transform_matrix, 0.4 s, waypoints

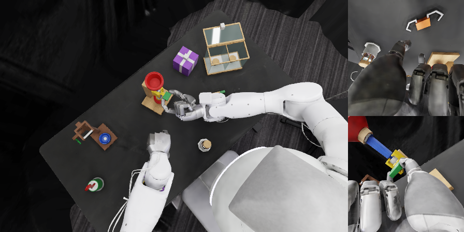R 534 -50 163, 93 14 34, 15 -99 -2, 33, tips -46 -76 199, -45 -118 199, -22 -77 98, -3 -78 93, 16 -85 82. L 411 93 97, 13 -1 -99, 86 -49 12, 34, tips -50 71 198, -50 112 197, -28 75 100, -8 77 94, 9 86 86. Camera 335 103 996, 14 -13 -98, -69 -72 0
right matrix: -0.337 0.154 0.929 0.534 -0.070 -0.988 0.138 -0.050 0.939 -0.018 0.344 0.163; gripper: 0.033; thumb: -0.046 -0.076 0.199; index: -0.045 -0.118 0.199; middle: -0.022 -0.077 0.098; ring: -0.003 -0.078 0.093; little: 0.016 -0.085 0.082
left matrix: 0.485 0.865 0.130 0.411 0.873 -0.488 -0.010 0.093 0.055 0.119 -0.991 0.097; gripper: 0.034; thumb: -0.050 0.071 0.198; index: -0.050 0.112 0.197; middle: -0.028 0.075 0.100; ring: -0.008 0.077 0.094; little: 0.009 0.086 0.086

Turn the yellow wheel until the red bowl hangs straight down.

right matrix: -0.390 0.148 0.909 0.534 0.138 -0.967 0.216 -0.049 0.910 0.210 0.357 0.163; gripper: 0.015; thumb: -0.046 -0.075 0.199
left matrix: 0.485 0.865 0.130 0.411 0.873 -0.488 -0.010 0.094 0.055 0.118 -0.991 0.097; gripper: 0.036; thumb: -0.049 0.071 0.198; index: -0.049 0.111 0.197
